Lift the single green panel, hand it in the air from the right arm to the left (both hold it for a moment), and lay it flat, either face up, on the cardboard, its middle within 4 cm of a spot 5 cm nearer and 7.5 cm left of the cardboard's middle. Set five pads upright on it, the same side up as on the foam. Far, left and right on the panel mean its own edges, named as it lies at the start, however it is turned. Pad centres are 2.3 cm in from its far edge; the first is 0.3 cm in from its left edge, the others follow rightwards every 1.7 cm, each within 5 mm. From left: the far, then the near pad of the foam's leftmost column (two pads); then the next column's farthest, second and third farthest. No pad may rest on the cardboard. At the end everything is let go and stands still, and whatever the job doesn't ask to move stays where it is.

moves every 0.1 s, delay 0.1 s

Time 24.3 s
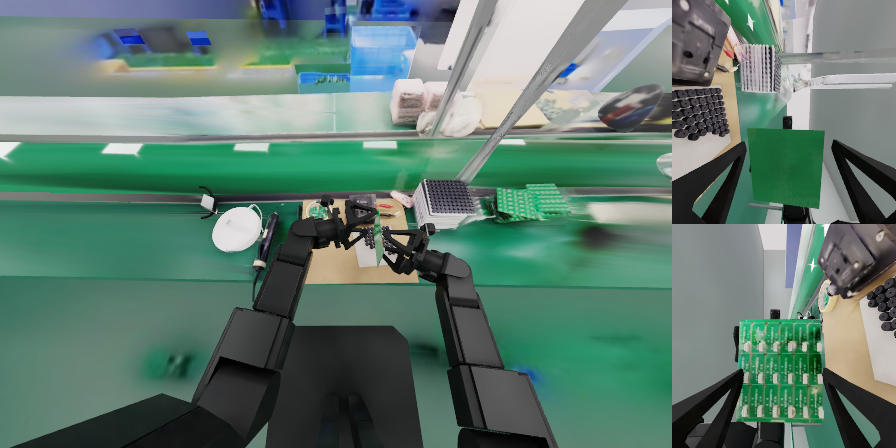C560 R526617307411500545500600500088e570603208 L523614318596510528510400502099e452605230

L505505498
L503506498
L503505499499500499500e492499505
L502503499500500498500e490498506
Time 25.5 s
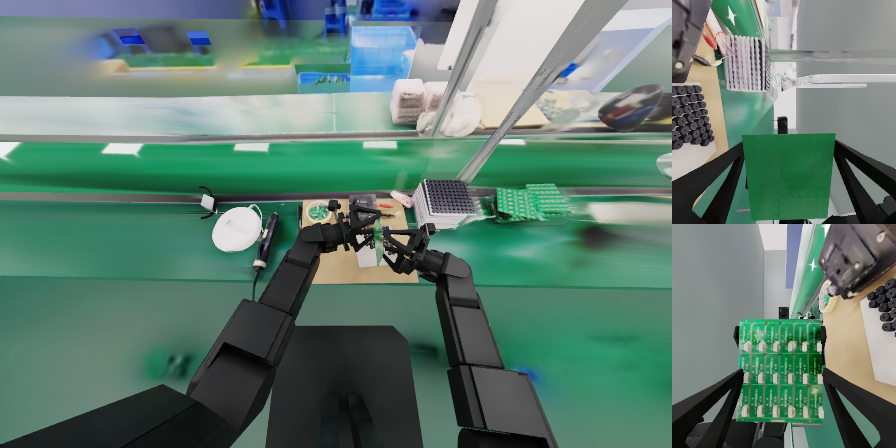C560 R526617307411500545500600500088e570603208 L526616318596496528495400501099e449604234

L504499499
L504499499
L504499499
L504499499
L503499498
L502500499
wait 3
L496499498500501504500
L493498496500501508500
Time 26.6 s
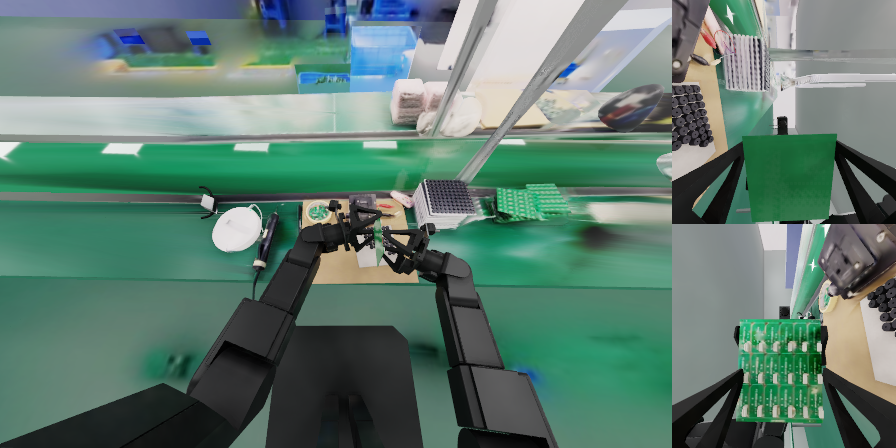C560 R526617307411500545500600500088e570603208 L526616318596495527495400501099e449604235

L491493496502501510500
L486490497503501510500
L494491498503500506500
L504493498503500502500
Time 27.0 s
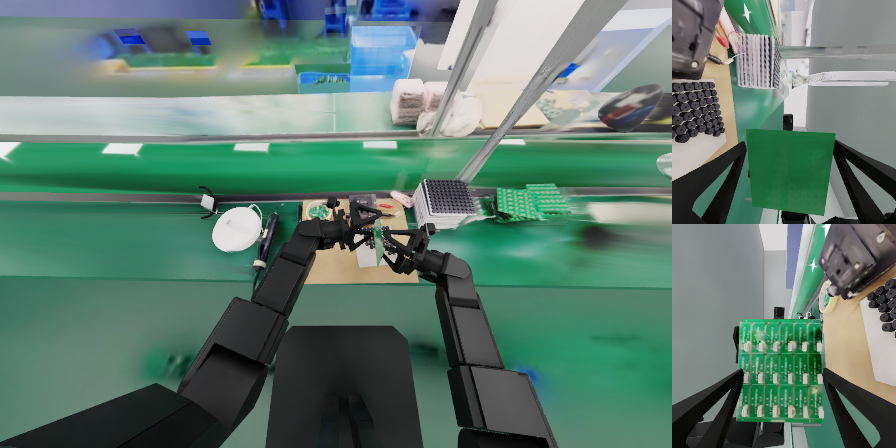C560 R526617307411500545500600500088e570603208 L525616318597508525507400504099e446604235

L510498497
L506499498
L505499499e498499502
L505501499e497499503
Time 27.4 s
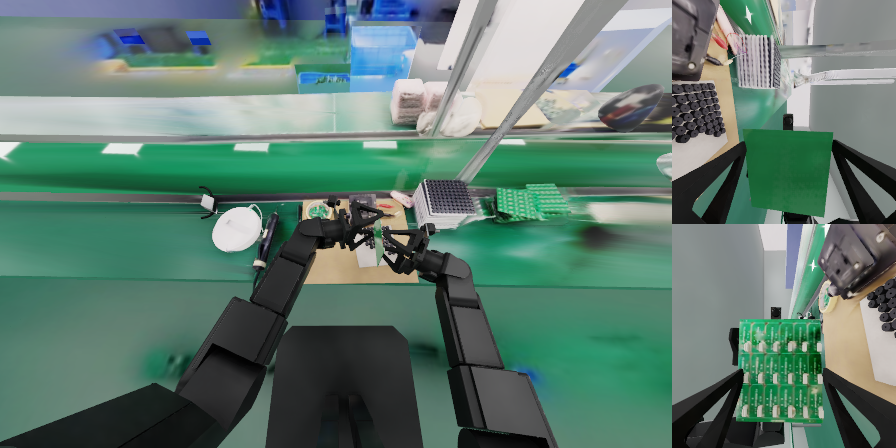C560 R526617307411500545500600500088e570603208 L525615318596510526510400502099e445603235

L503502498500501498500
L502501498
L502502499500501496500
L503501499500500494500
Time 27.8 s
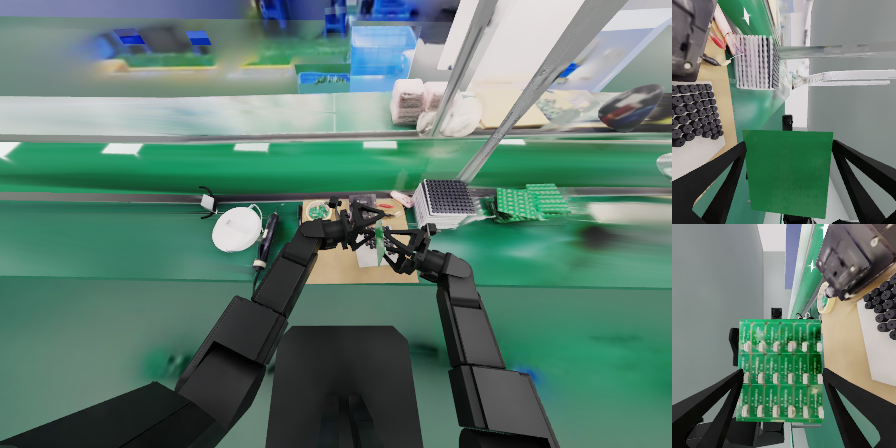C560 R526618307411500546500600500088e570603208 L526616318596508526508400502099e445603236

L504502500499500494500
L506501500499500493500
L508501500499500493500
L510500500498499494500
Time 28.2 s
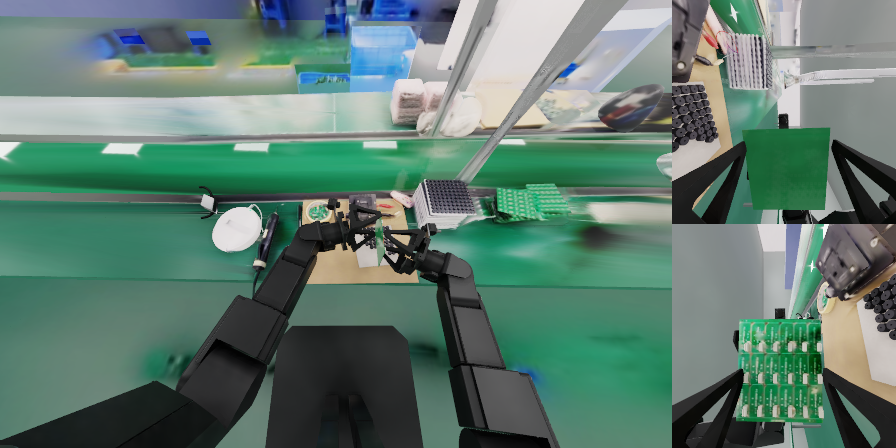C560 R526618307411500546500600500088e570603208 L525616318597498525498400499099e445603236

R498499499 L510500499498500496500e504500503
R497499499 L509499498e502500503
R497499499 L508499497
R496499499 L506498498
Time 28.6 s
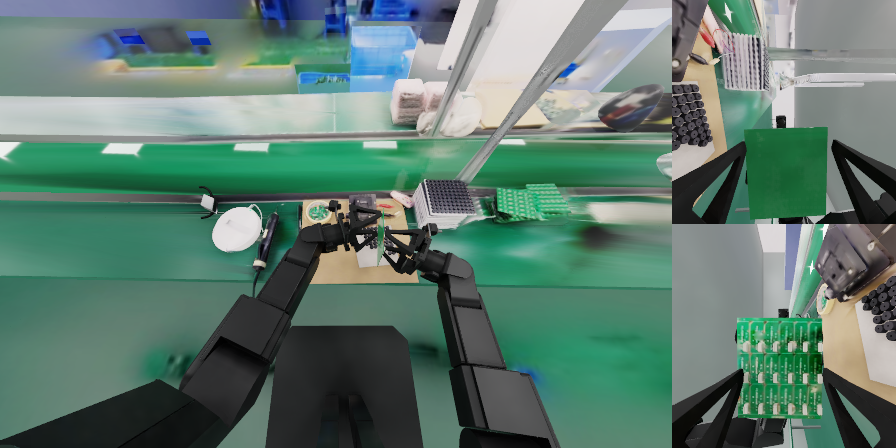C560 R527618307411500546500600500088e570603208 L526616318596494527494400501099e446603237

R496499499 L506499497
R496499499 L506498498
R497499499 L506499498
R497499499 L506498498
R496499499 L506499498
R497499499 L506499498
R497499499 L506499498
R496499499 L506499498
R497499499 L506499498
R497499499 L502499498500503504500
R497499499 L498499498501505508500
R497499499 L496496499503506509500
R498499500 L494496500502505508500
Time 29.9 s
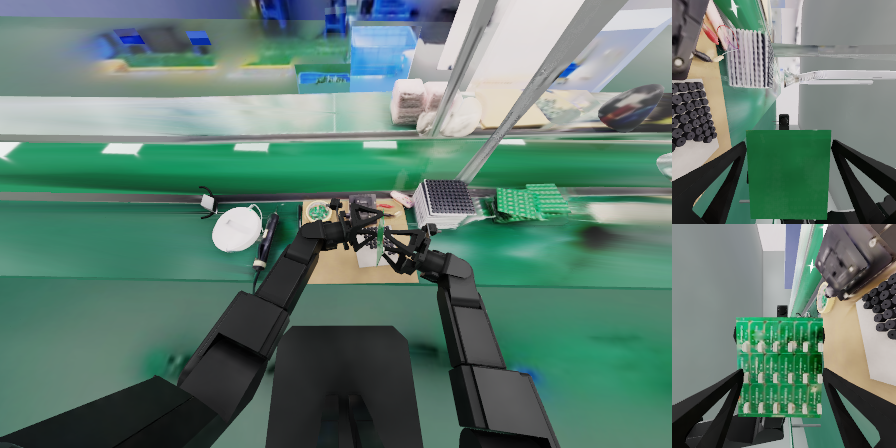C560 R526618306411500545500600500088e570603208 L526617318597501522500400503099e445603239

R502499502 L494496502502503506500
R505500502 L491496502503503506500
R505501502 L490497503503503507500
R505501501 L489497504503503507500
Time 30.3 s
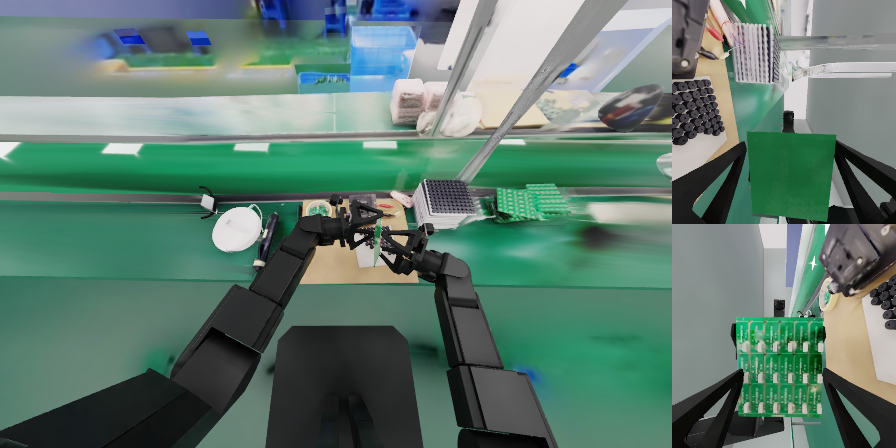C560 R525617306410500544500600500088e570603208 L525616318598509517508400502099e442602241

R504501501 L491497503502501504500
R504501501 L494497502
R504501501 L496498501
R503501501 L497498501
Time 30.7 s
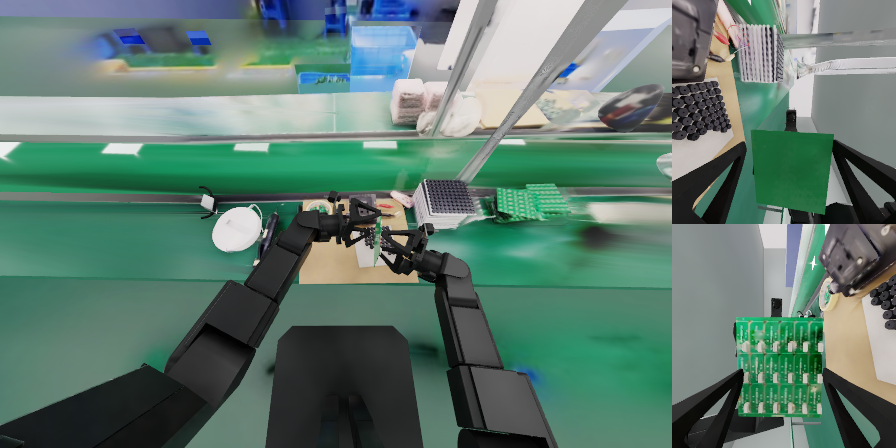C560 R525617306410500544500600500088e570603208 L524616319598513515513401502099e440601243

L496498501
L496498501
L497498500
L498498500
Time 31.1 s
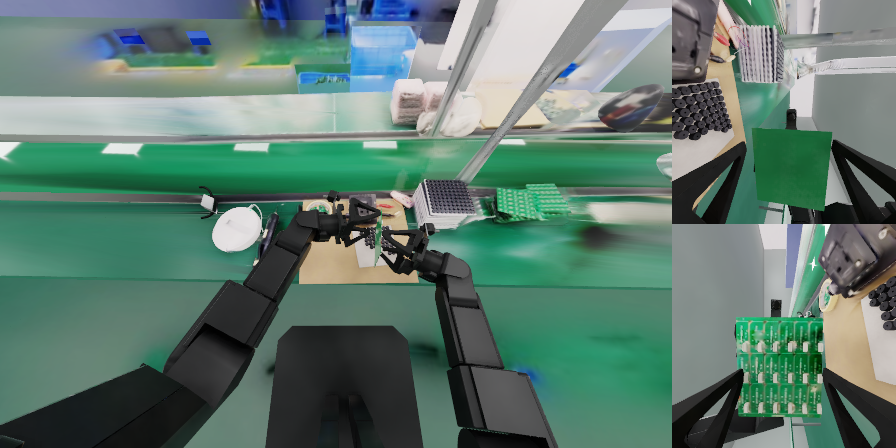C560 R525617306410500544500600500088e570603208 L523616319598513515513401501099e439601243

hold
hold
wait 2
L500500499500500502500
L500500498501499504500
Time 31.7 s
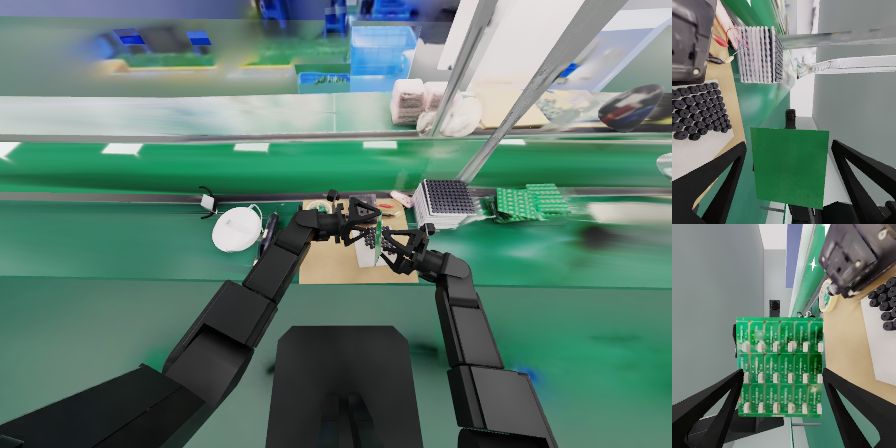C560 R525617306410500545500600500088e570603208 L523615319598514515514401500099e439601243

L504498498502499503500
L510500496
L510503495
L508504496
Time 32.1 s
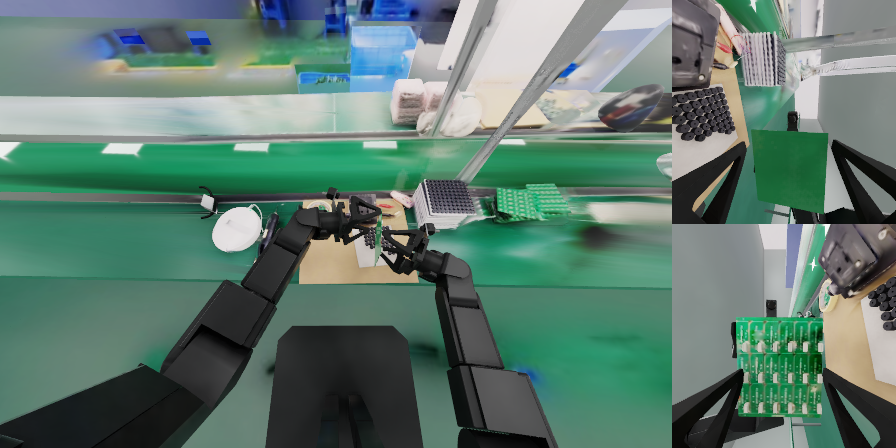C560 R525617306410500545500600500088e570603208 L523615319597517517518402498099e438601243

L506507497
L505507497498501498500
L505508497497501498500
L506507498497500496500
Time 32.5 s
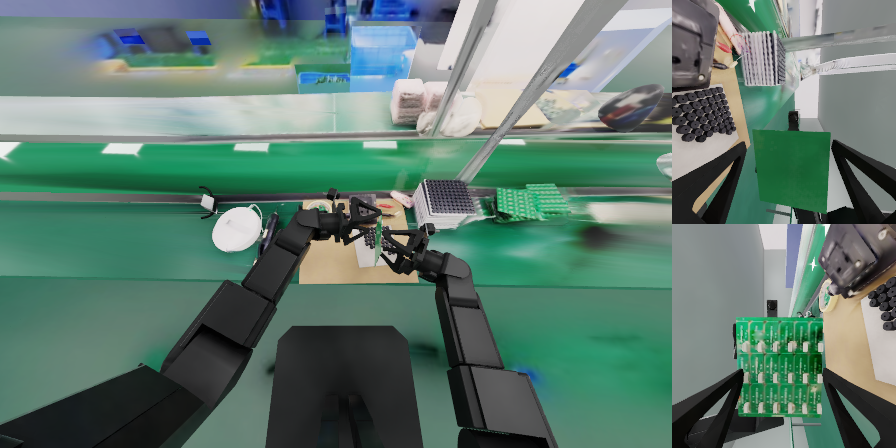C560 R525617306410500545500600500088e570603208 L523616319597517517518402497099e438601243

L508505497497500493500
L509506497496500493500
L509506497496499493500
L509505497496499493500
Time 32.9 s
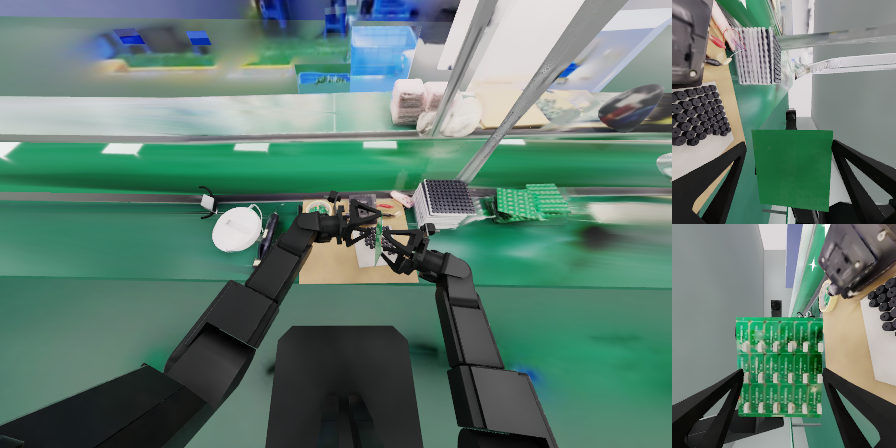C560 R525617306411500545500600500088e570603208 L524616319598509516510401497099e440601243

L509506496496500493500
L507507496496500496500
L506507497496499498500
L505505497497500499500
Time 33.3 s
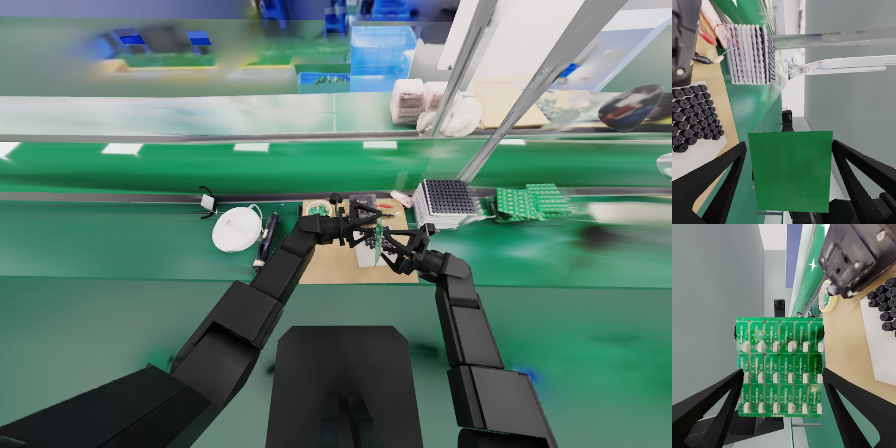C560 R525617306411500545500600500088e570603208 L525616319599503516504400498099e442601243

L505505497497500499500
L505505497497499499500
L505504497
L503504496
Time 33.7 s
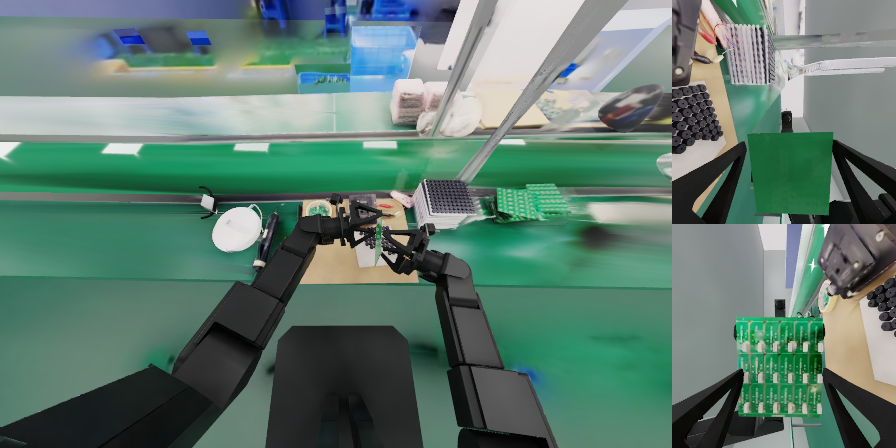C560 R526617306411500545500600500088e570603208 L526617319599503516503400499099e443602243

L502503497
L501503498
L501503498
L501502499
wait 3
L501500499
L502499499
L503499499
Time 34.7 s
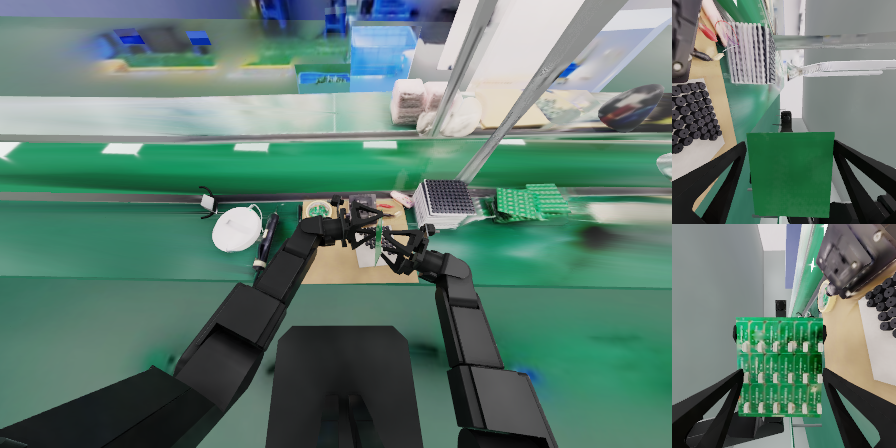C560 R526618307411500545500600500088e570603208 L526617318599502517502400501099e443602242

L505499499
L504499499
L503499499
L502499499
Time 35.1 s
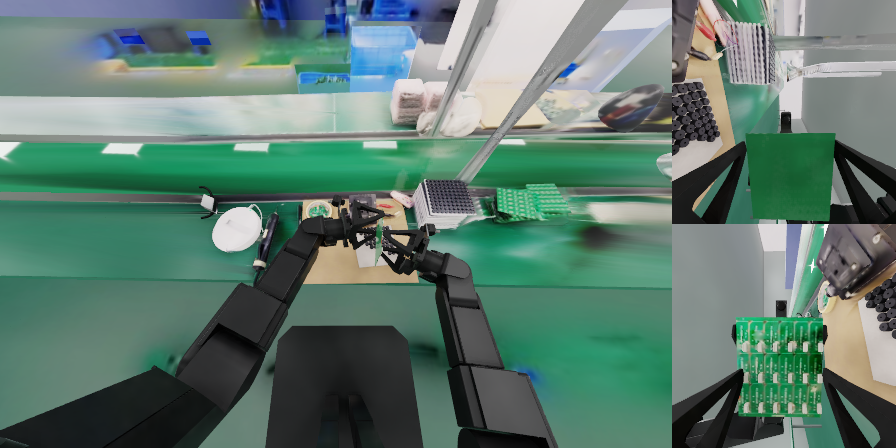C560 R526618307411500545500600500088e570603208 L527617318598502517502400501099e444602242

L501499499
L501499499
L501499499
L502499499
L501499499
L501499499
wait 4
L502499500
L504500500
L503500500
L502500500
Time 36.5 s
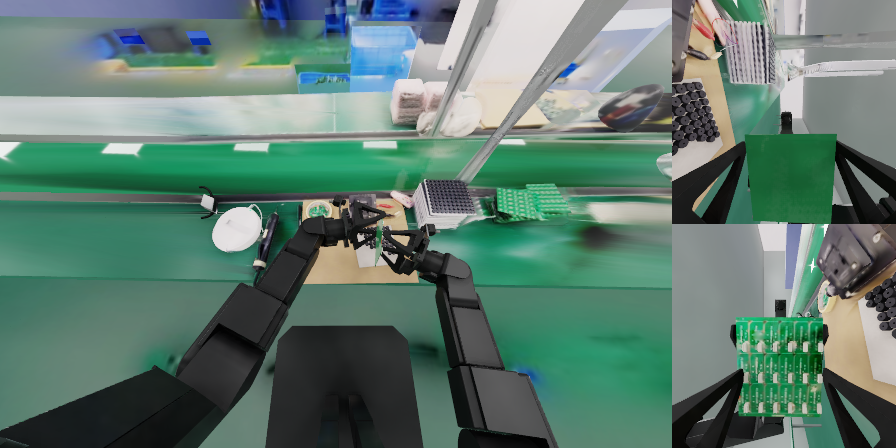C560 R526618306411500545500600500088e570603208 L528617318598503517503400500099e444602242

L501500500500500499481
L501500500500500499481
L501500501499500500484
L501500501499500500484
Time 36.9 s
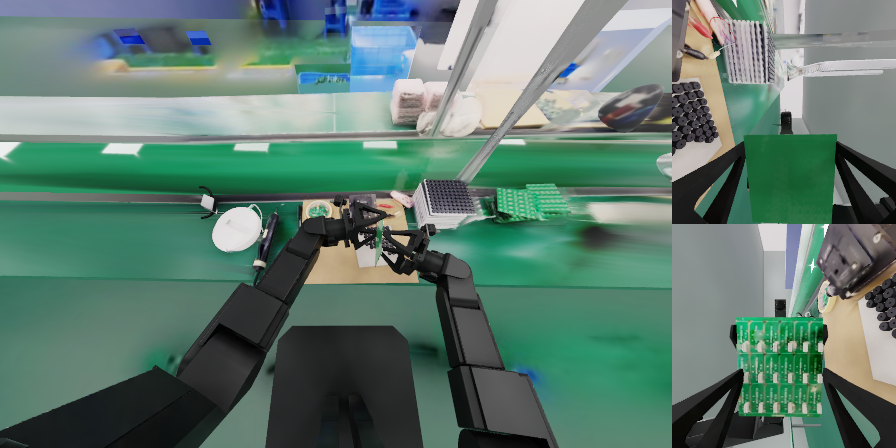C560 R526618306411500545500600500088e570603208 L528617318599502517502400500097e444602242

L501500501500500500484
hold
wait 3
R500500500500500500514
R500500500500500500512
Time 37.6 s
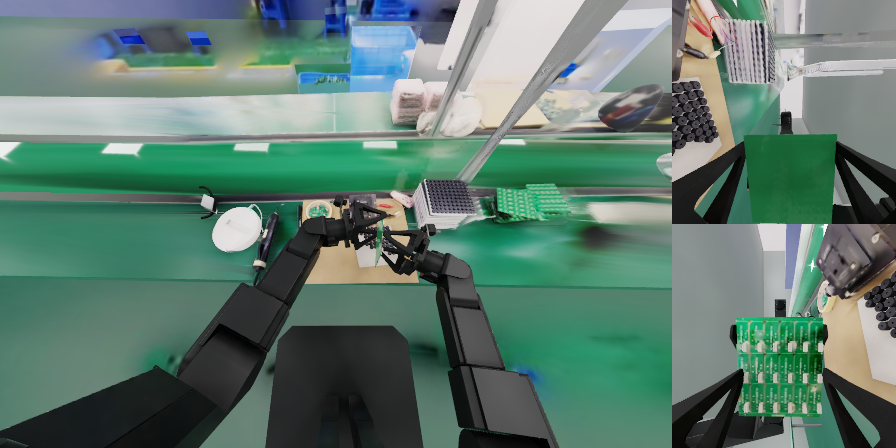C560 R526618306411500545500600500089e570603208 L528617318599502517502400500097e445602242

R500500500500500500510
L499496501
L499496501
L498496502
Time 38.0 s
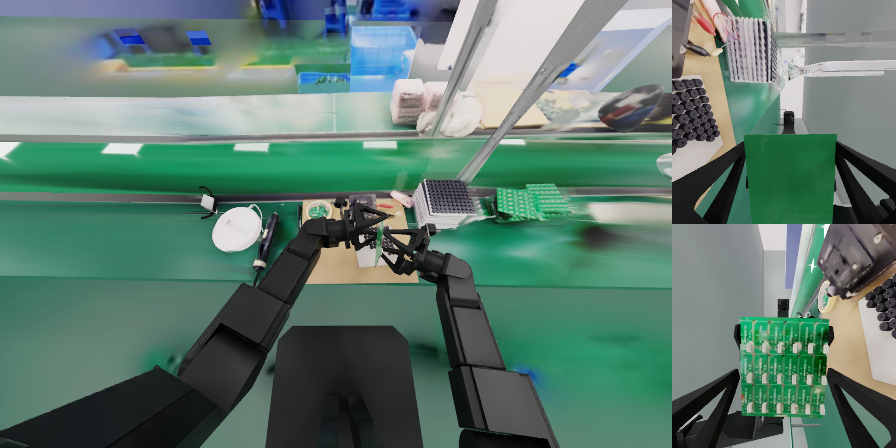C560 R526617306411500545500600500099e570603208 L529618318599503517503400502097e445602242

L499496502
R509501499 L498497501
R518502499 L498498501
R529503501501500497500 L490498501
R538506505501500493500 L480500502
R527512509505496480500e538493513 L475505504502500508490
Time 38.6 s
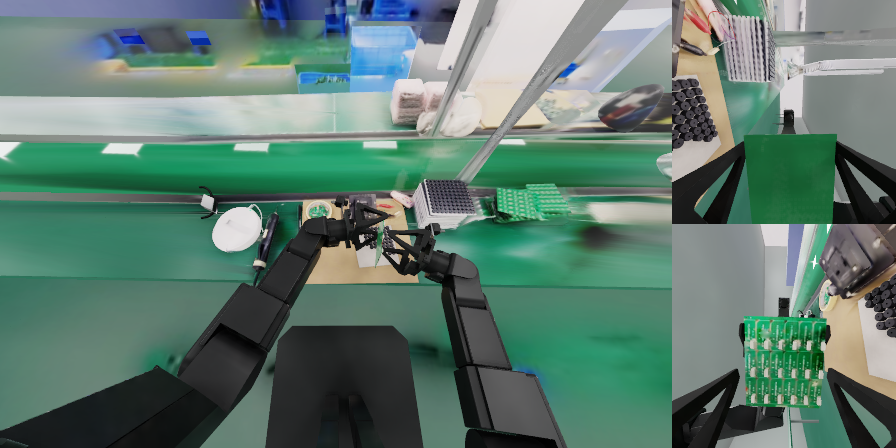C560 R530617305410501543501600502099e574602208 L529617317599502515502400501097e444602242

R511516514509493470500e536494521 L468513506504500517490
R499513513510488468500 L468516508507501526490
R497510513511488469500 L473516509510503533490
R496509514512488468500 L477508511511505532490
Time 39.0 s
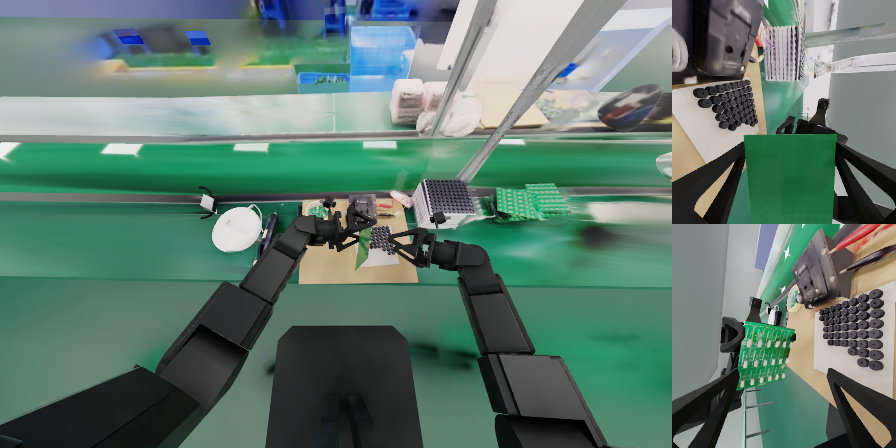C560 R534625309412535533542590516099e586600215 L518627318593532515533406498097e436600243

R500510514512489468500 L477506513511504531490
R499509514512489469500 L476511511511504532490
R498509514512489468500 L477512508510505532490
R498509514512488468500 L478513509509505533490
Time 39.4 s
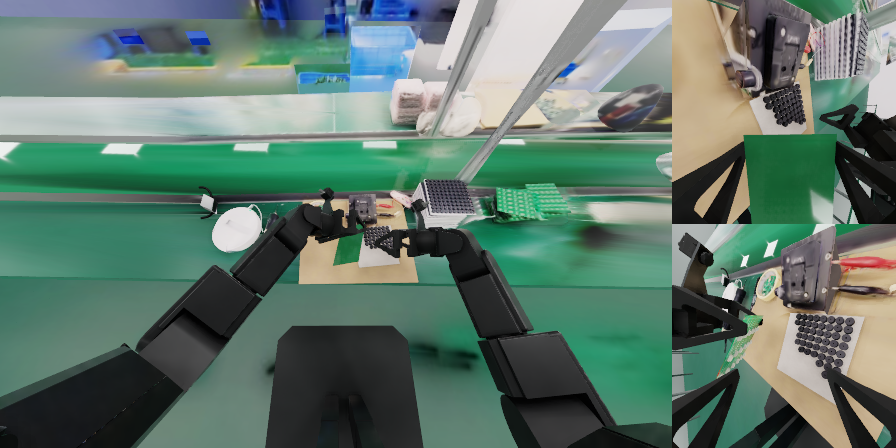C560 R533631312430565529571561536099e590599223 L510633321572568517570429487097e429596251

R497508514511488469500 L478514510509504533490
R497508513509490473500 L480514509508504532490e507490524
R495507510508491477500 L480516507507504532490e512492523
R498506507505494485500 L485516506504502524490
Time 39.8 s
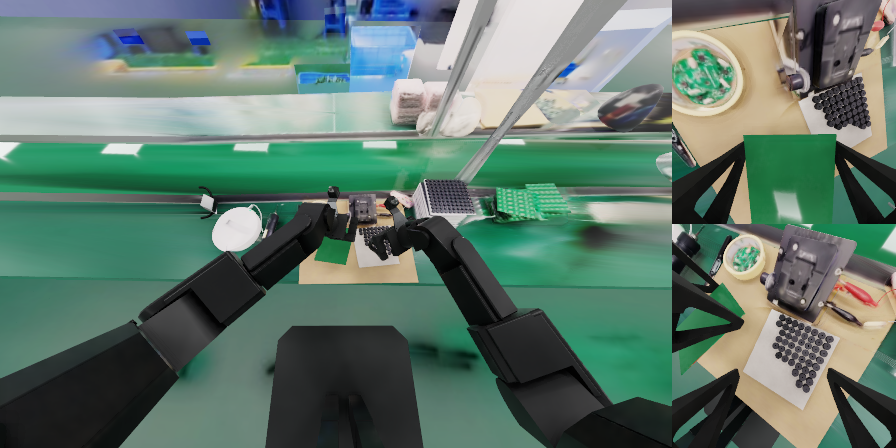C560 R532637317464587534581512557099e590598234 L498642324524594525595482476097e430591261

R497503504502497493500 L495512504503503517490
R503502505501500496500 L497512504502501509490
R501501504 L500516501
R502500504 L498514501
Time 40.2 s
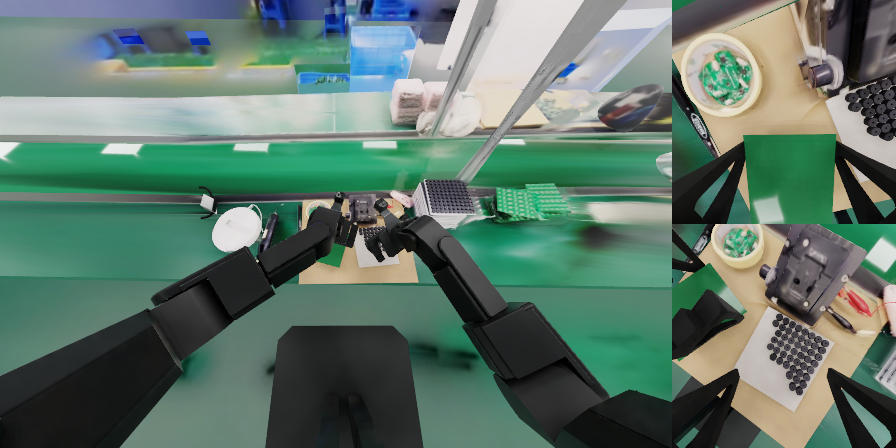C560 R531638318471589535579501561099e590598236 L495646325505596529596503473097e433590266

R502500504 L498511499
R502500504 L499508500
R502500504 L500507499
R502501503 L500505498
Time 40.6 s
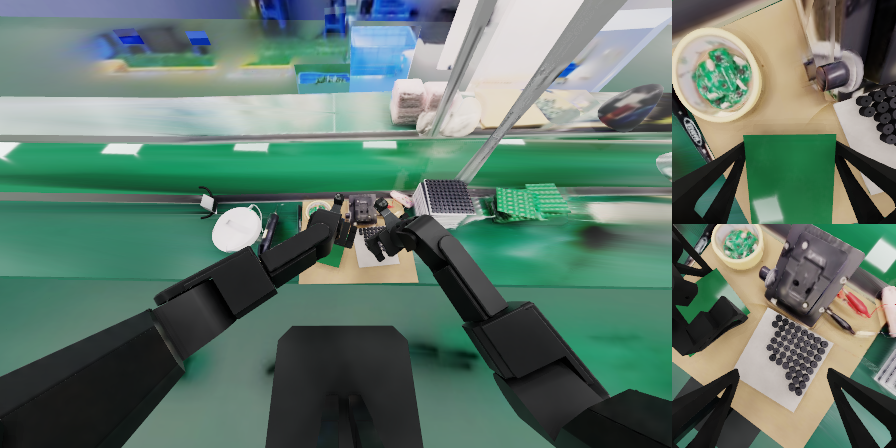C560 R531637319471589536579501561099e590598237 L495650326505596529596503473097e434590266

R501502501 L500504497
R501502500 L500503498
L500503497
L500503497
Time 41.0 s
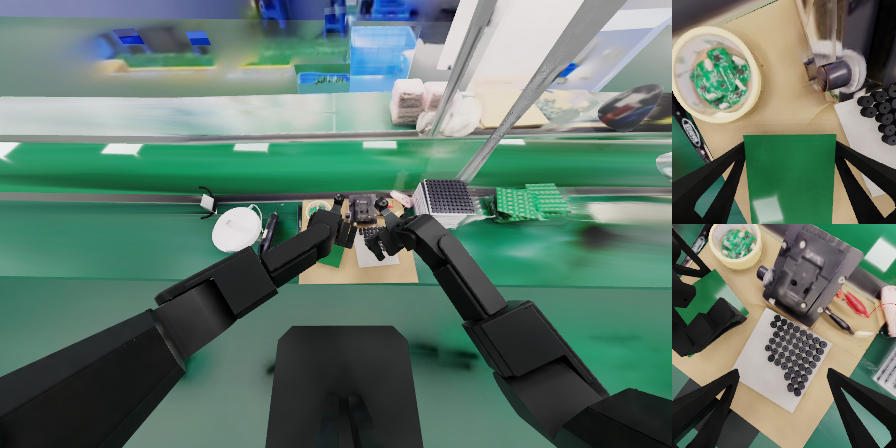C560 R531638319472589536579501561099e590598237 L495650326505596529596503473097e434590266

L500503498
L501502498
L501502498
L500501498
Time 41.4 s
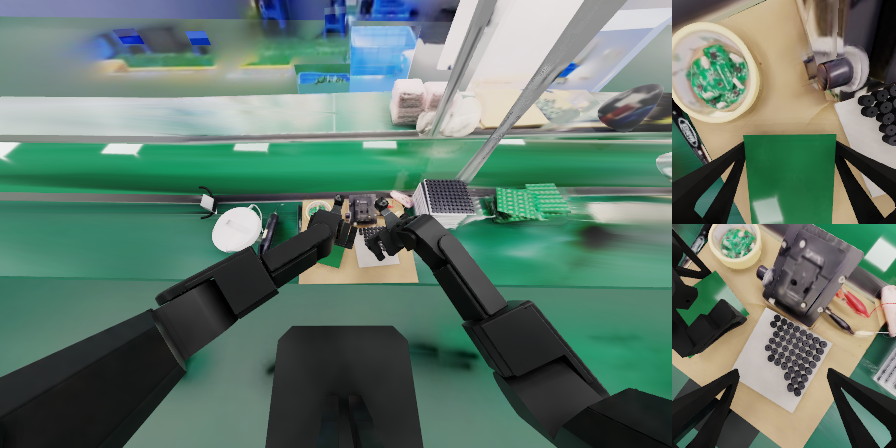C560 R531638319472589536579501561099e590598237 L495651326505596528596503474097e434590266

hold
hold
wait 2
Re511494508
Re522487516
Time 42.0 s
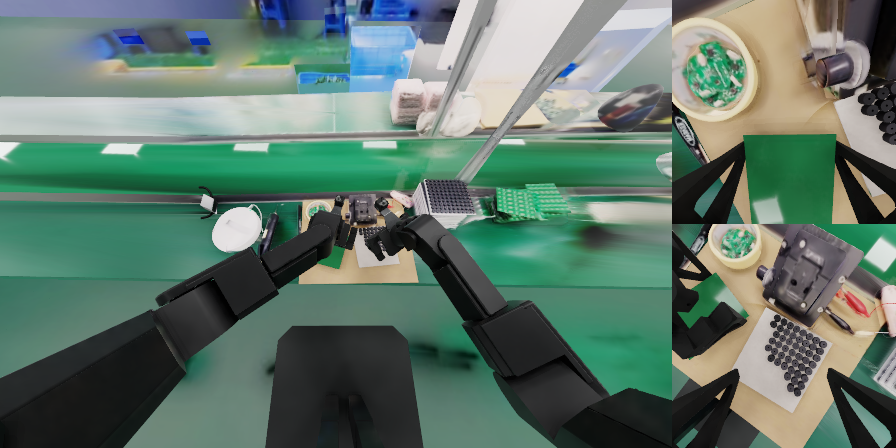C560 R531638319471589536580502560099e591597238 L495651325505596528596503474097e434590266

R503500499501497497500e529482522
R507499501e529480523
Re527478526
R499499498e526476529
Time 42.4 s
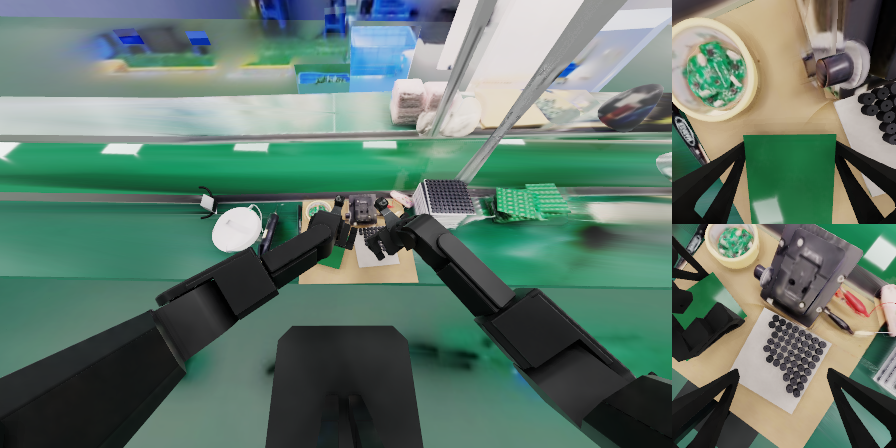C560 R531638319472589536579501561099e598593245 L495651325505596528596503474097e434590266

R503500498e526473531
R505502498e525471533
R504503497e522470534
R505503498e519469535
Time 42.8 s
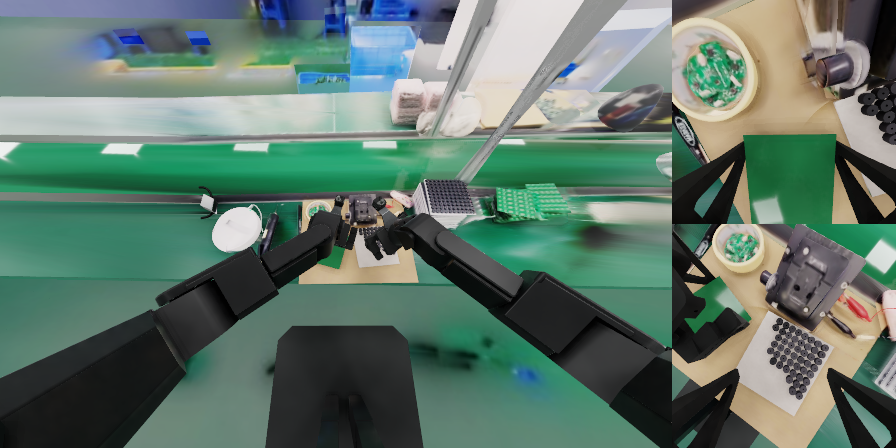C560 R530638319471589536579501562099e605585255 L495651325505596528596503474097e434590266

R506503498e517468535
R507503498e514467536
R507503498e511466536
R507503499e508465537
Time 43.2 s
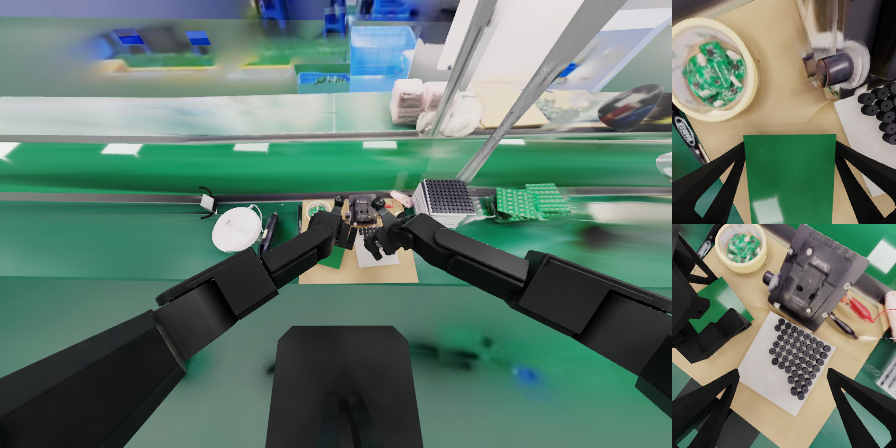C560 R529637319471589536579501562099e608577264 L495651325505596528596503474097e434590266

R508503499e505465537
R508503498e503470530
R508503499
R507503499
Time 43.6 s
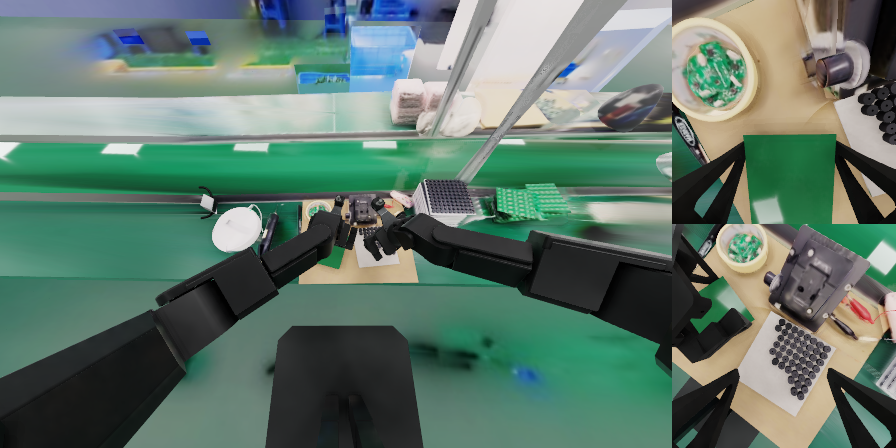C560 R529637319471589535578501563099e609568275 L495651325505596528596503474097e434590266

R505502500
R504500501
R503500502
R501501500
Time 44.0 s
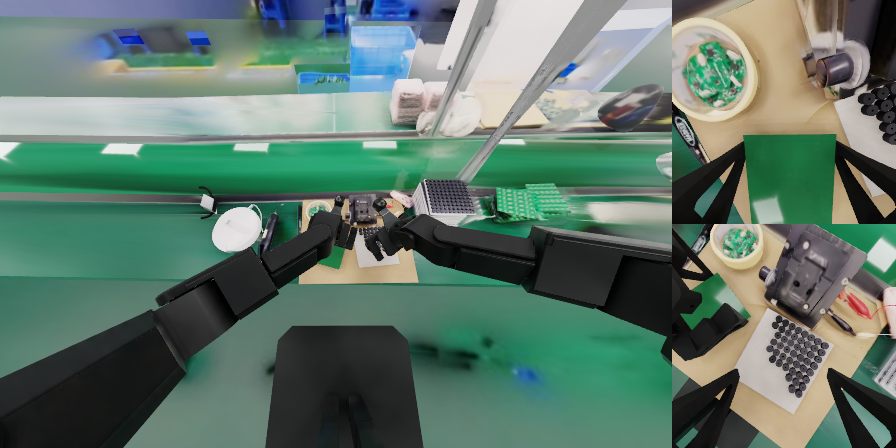C560 R531638319472589536579500561099e610566277 L495651325505596528596503474097e434590266

hold
hold
hold
hold
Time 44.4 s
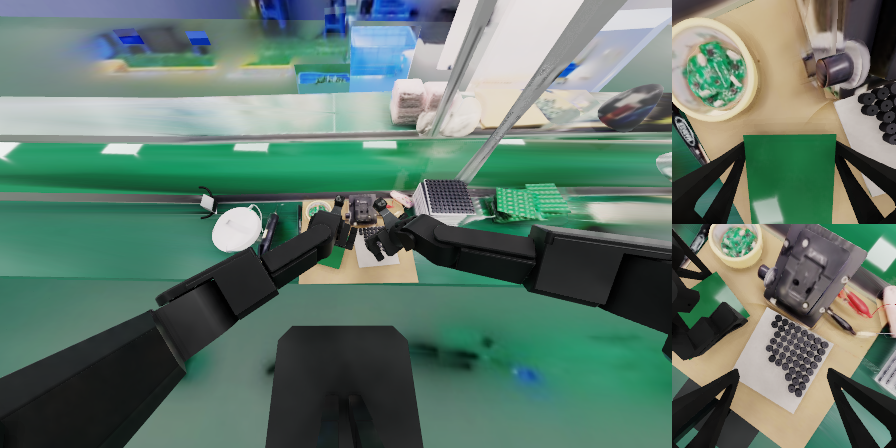C560 R531638319472589535579500561099e610565277 L495651325505596528596503474097e434590266

hold
hold
L500500500500500500514
hold
hold
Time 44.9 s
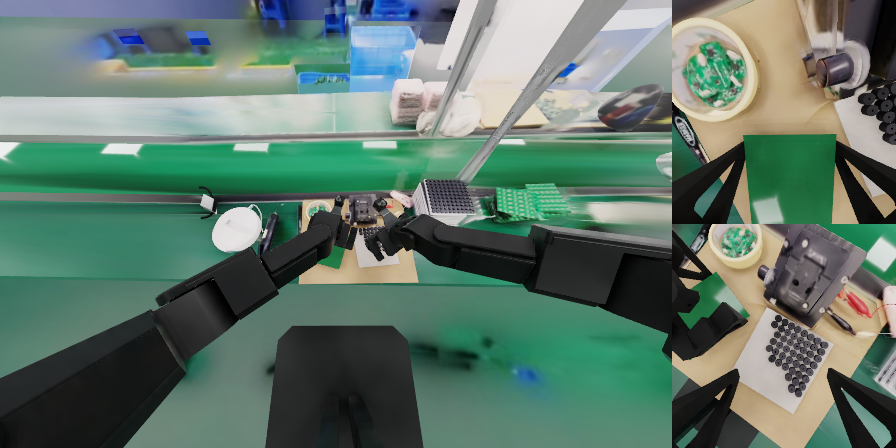C560 R531638319472589535579500561099e610565277 L495651325505596528596503474098e434590266

hold
hold
hold
L499493501
